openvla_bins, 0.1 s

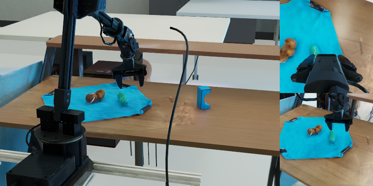R -27 -31 1287, 9 77 63, 99 -10 -2, 50. Camera 453, 0 -95 -32

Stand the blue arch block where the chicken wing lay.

137 127 126 131 142 133 254
